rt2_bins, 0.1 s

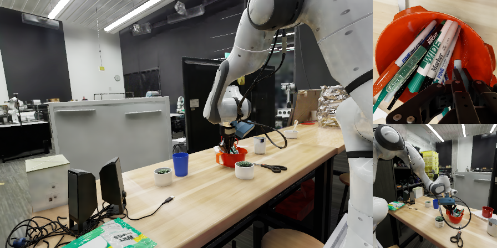R 550 -199 67, 18 -18 -97, -12 97 -20, 8. Camera -23 545 351, 76 -64 -13, -65 -76 -5

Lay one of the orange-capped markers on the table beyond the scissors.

0 131 130 133 129 128 128 255
